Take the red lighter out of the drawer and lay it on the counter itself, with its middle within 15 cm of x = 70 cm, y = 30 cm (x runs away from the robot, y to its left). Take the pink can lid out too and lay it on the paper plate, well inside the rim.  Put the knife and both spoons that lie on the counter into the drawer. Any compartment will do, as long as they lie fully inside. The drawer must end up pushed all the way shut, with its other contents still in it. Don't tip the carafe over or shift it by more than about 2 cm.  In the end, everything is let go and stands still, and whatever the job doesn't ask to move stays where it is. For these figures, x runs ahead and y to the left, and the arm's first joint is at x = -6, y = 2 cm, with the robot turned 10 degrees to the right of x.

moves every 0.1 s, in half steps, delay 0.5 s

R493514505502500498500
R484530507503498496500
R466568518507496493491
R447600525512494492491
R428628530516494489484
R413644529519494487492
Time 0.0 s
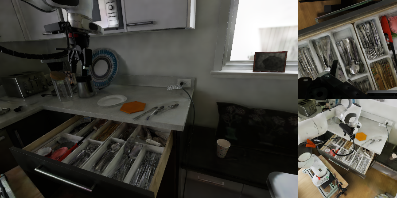C523 R429535391481596482424498565089e367467310

R408652526521494485485
R406652526521494483493
R408652524521496483486
R410650525521496483493
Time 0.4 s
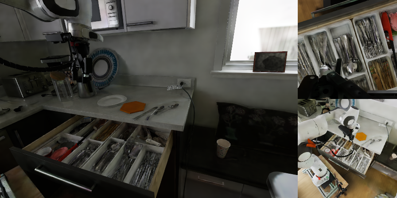C523 R425548396485598484421498562078e365467310

R414648525523496486486
R416648528521496485492
R419652530521494487484
R418656536519494487489
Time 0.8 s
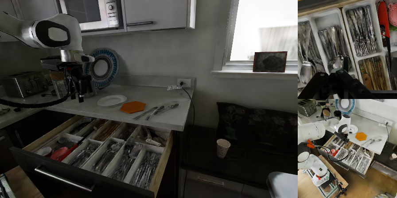C523 R412572403492599492418498557062e363467307

R422654539518494489485
R426652540516494489491
R435634535514496492489
R445620533511498496500
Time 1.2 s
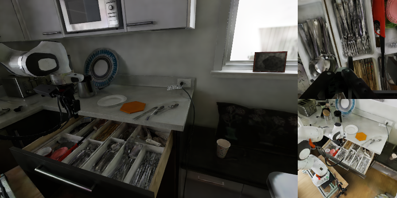C523 R400594407501600503415499553048e363467311

R461590527508500501495
R475566528508502501500e567532589
R489542527506504501500
R498522524504504501500
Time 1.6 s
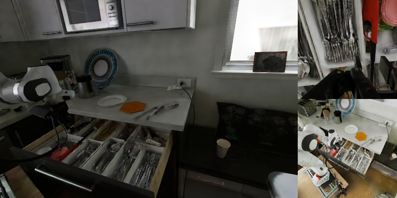C523 R390612411508599512413501549032e367468323

R498508522
R499500518
R500498514
R500498510
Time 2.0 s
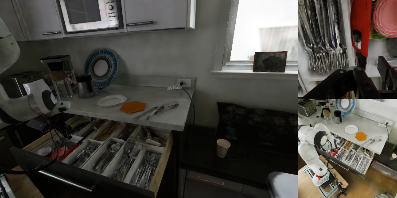C523 R383626413509598516412501547027e377472338

R501500506
R501500504
hold
hold
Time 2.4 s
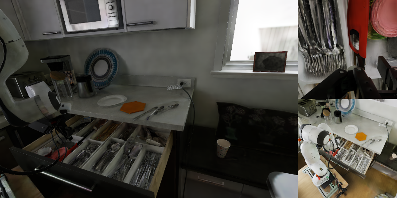C523 R383627415509598516412500547027e379473342

hold
hold
hold
hold
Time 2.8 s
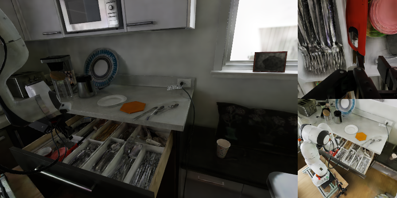C523 R383627416509598517412500548027e379473342

R508510510
R515522521
R526546539
R535566555
R529576552
R520582546502500502500
R506572534
R500562524
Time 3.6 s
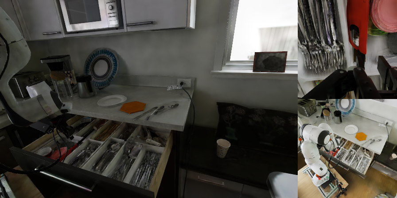C523 R385629417510598517412501548027e381475345

R496548520
R497538518
R496526513
R500500500500500500500
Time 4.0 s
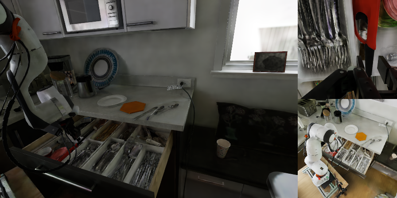C523 R390638423511598517412501548027e385481355

hold
R503496496
R503494496
R503494496
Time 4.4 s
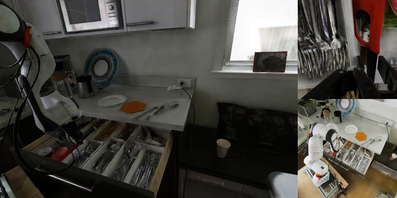C523 R390642424511598518412501548027e386485361

R502498500500500502495
R499500504499502504495
R499506504
R499514504
R497514504
R497510504
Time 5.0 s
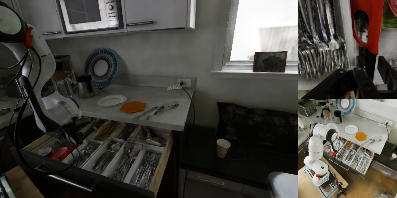C523 R390643425511598518412501548026e386486361

R499506504
R500506502
R500504502500498500479
R500506500500498500479
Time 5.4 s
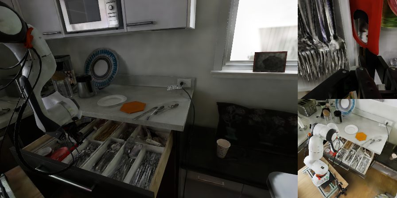C523 R390644425510598517413500549022e386486362

R500504500500498500481
R500504502500498500485
R500504500500500500485
R500504500500500500485
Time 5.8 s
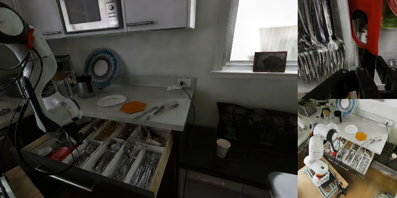C523 R390644425510598518413500549019e387486362

hold
hold
hold
hold
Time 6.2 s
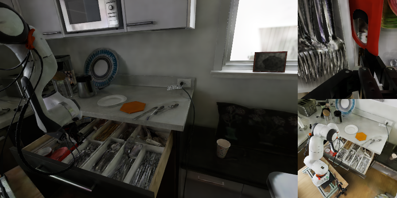C523 R390644425510598518412500548016e387487363

hold
hold
hold
hold
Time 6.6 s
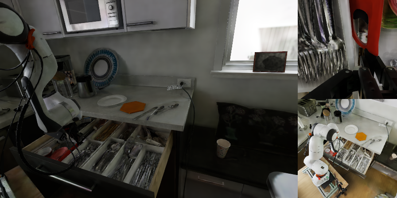C523 R390644425510598518412500548015e387487363

hold
R500488498
R501474496
R501446494
R502420490
R503374482
R505334470
R509306463497496493490
R510294453496494489490e348398294
R510308465494492489490e349420321
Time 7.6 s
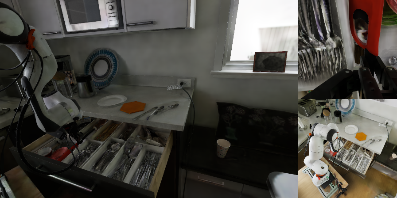C523 R389643427509598518413499549015e387486361

R507320485494492489490e367444348
R501348527496490491490
R499382565495490493490
R495430605492490497490
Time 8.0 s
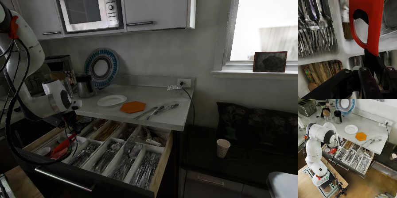C523 R388623432505598520414494551015e382476346

R492466635492492501490
R492492657491492503490
R489508673491496504490
R486514680491496506490
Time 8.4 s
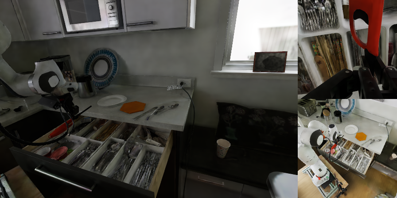C523 R389600437509598520413498549015e371470334

R485512684491496506490
R486506682491496504490
R486500680491496503490
R488496671493498503490
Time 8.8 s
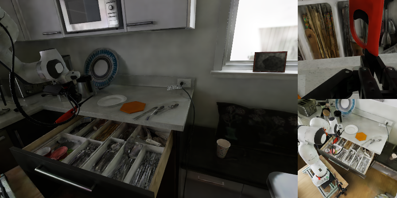C523 R388594457510598519411500545015e376474343

R487494664494498501490
R488494648
R487496638496496501490
R489500620495494503490
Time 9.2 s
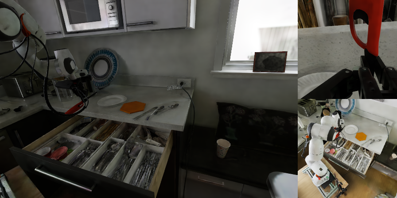C523 R387597483508598517410500543016e385486362

R491500606495494503490
R493504584497492504490
R494504568497492504490
R494518548499492504490
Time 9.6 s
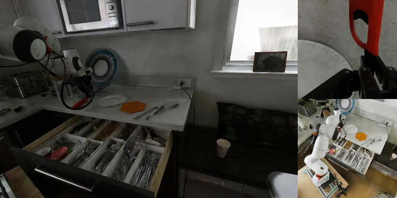C523 R385598504508598515410501543016e386503377

R496528532500492502490
R496532520500492502490
R496530509500492502490
R494518509500492502490
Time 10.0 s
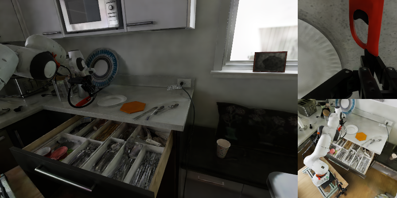C523 R385603516508599514410501543016e382519387

R493512507502492502490
R493506505500492502490
R491506504500492502490
R491506504500492502490
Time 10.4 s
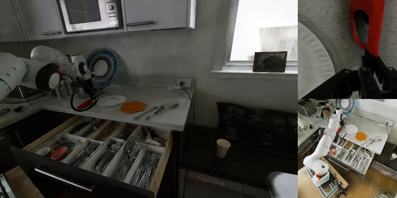C523 R385611519508599513410501543016e381528391

R491506503499492504490
R491506503499492504490
R492506501499492504490
R492506501499492504521
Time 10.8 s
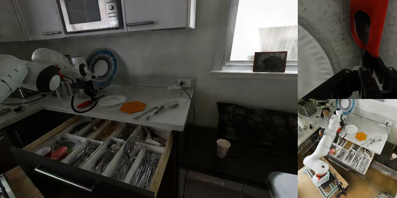C523 R385612520508599514410501543016e380530391

R492504501499492504521
R492504501499492504521
R493496503501494504513
R491494503501494504500
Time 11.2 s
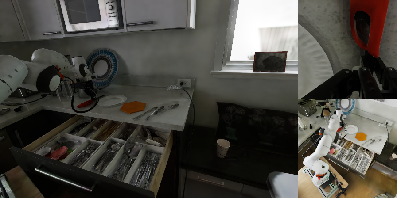C523 R385612520508599514410501543016e380531392

R491492503
R492492501
R494492499
R496492499
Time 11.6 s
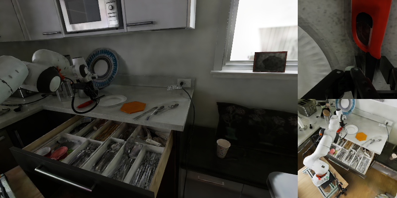C523 R385613520508599514409502542037e380531392

R498492500
R500492498
R500492498
R502492498
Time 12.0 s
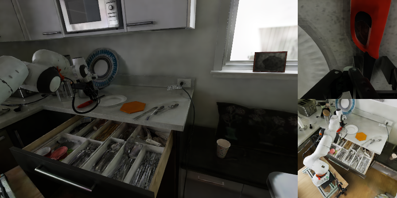C523 R384614521507599514408500540037e380531392

R502494498
R503494496
R501494496
R500496498
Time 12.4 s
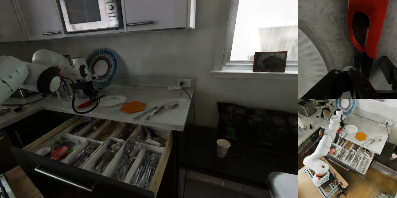C523 R384613521506599514408500540037e380531392

R501496496
R501498496
R499500496
R499502496
R499502496
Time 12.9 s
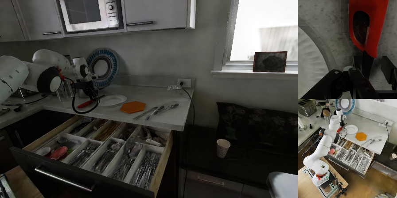C523 R384613521506599515408499540037e380531392

R499502496
R501500496
hold
hold
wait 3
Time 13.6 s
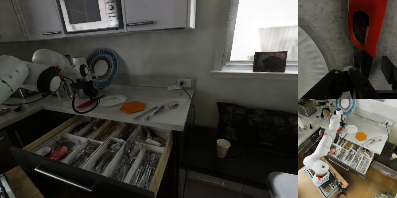C523 R384613521506599515408499540037e380531392

R502486498
R502470498
R502438490
R500410480
R494408454498504500500
R490418431496506501500
R485446402496508501500
R482470383496512501500
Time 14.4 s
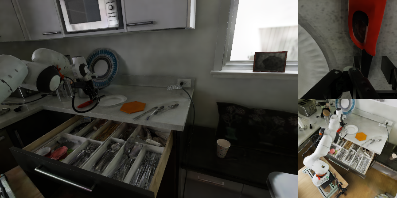C523 R384610521506599515408500540037e381528391

R480490364498514502500
R478500350500516500500
R475504333502516500500
R473502320502516500500
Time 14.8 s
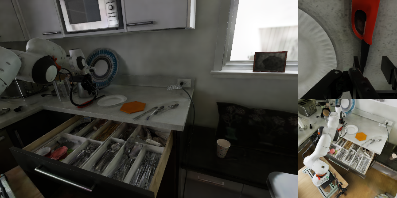C523 R384597515507599514408501540037e382516386

R471504312502518500500
R471506310502518498500
R472522316504518499500
R471536324506518499500
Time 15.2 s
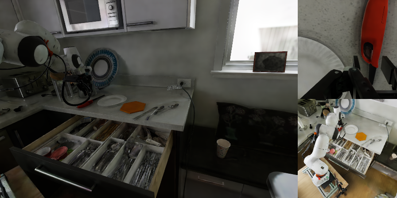C523 R382596497507599511411502545037e384498374

R470558338506518499518
R472574353506518499518
R472592373506518501528
R475604392508516499519
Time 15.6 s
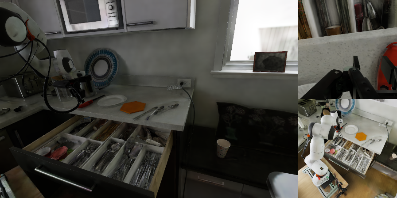C523 R379600471508599508414503551037e381483360

R478612407508514499522
R474616416508514499513
R469610434508512501520
R465606447508512503512
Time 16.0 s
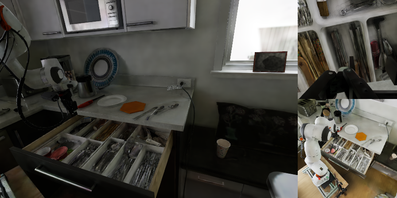C523 R376612445509599505418505557057e377476349

R463592467507508505510
R467580480507506505505
R470562497505504505500
R473550505505502505500
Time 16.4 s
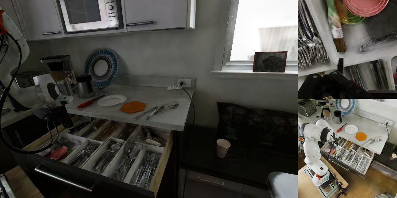C523 R377629426513599505423507563079e378477350

R474532520505500505500
R477520528508498503500
R478512533508498503500e490516525
R480510535508498503500
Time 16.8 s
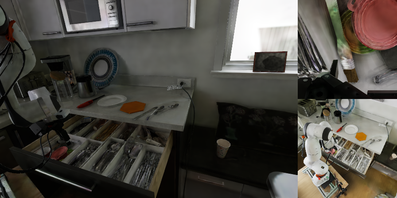C523 R375640416512599505425506566089e378480356

R480508535506500503500
R478508533506500503500
R482510531
R488510524
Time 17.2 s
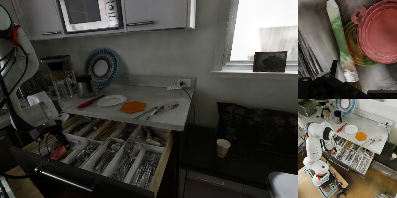C523 R374643414512599504426506566089e378482358

R495508515
R501506508
R504502503
hold
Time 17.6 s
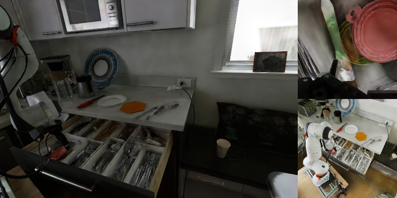C523 R372643416511599506425504567089e377482360

R503496496
R501494496
R501494496
R501494496
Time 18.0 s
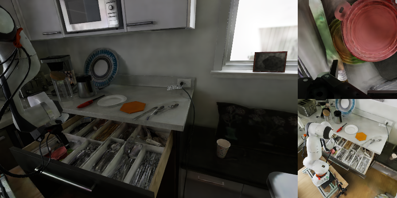C523 R372645419511599507425503566089e377484362

R501494496
R501494496
R501494496
R501494496
R498504500
R498514502
R495528503500500498500
R495540507
R492548511501500496500
R491550517
R493544517
R495534515
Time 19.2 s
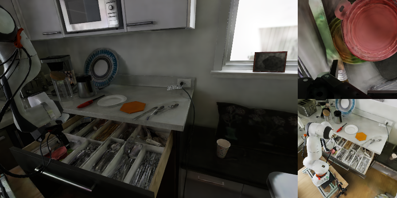C523 R372645418511599508425503566089e377484362

R493528507
R488524498
R481522491
R478522486
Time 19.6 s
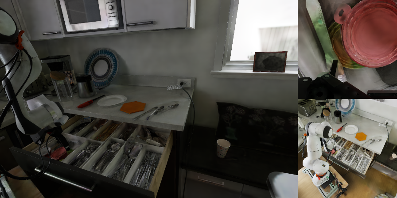C523 R371649418513599508425504567089e375486365

R482520489
R489518492
R497516495
R500514498
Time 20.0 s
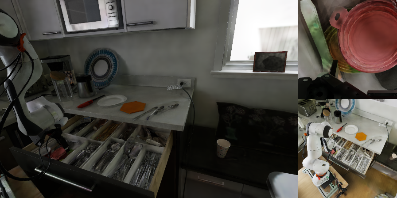C523 R370650418513599508425504567089e373488367

R500514498
R498510502
R497508504
R499504506
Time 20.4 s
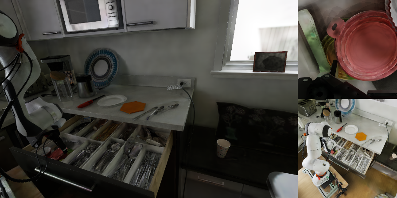C523 R368651416513599509425504566089e372488368

R501502506
R501500506
R501498504
hold
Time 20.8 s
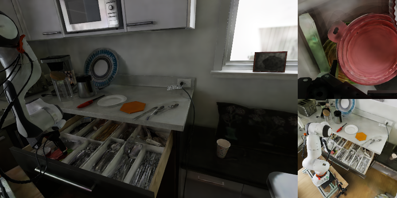C523 R368653415513599508425504567089e371489368

hold
hold
hold
R500500498500500500460
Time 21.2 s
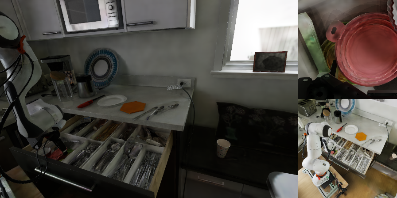C523 R368653416513599508425504566089e371489369

R500500498500500500460
R500500498500500500460
R500500498500500500460
R506484503500500500460
R511468508500500500460
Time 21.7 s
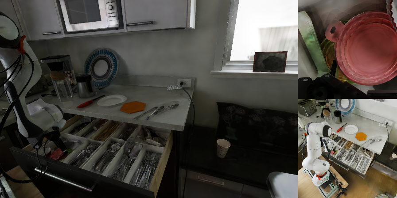C523 R368653416513599508425504566087e371489369

R529426519
R546384527
R561344535
R571318533499494496490
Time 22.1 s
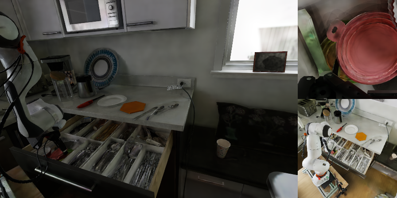C523 R368653416513599508425504566084e372489368

R569312537499490496490
R562316540499484496490
R556328549498482498490
R552340562496480499490
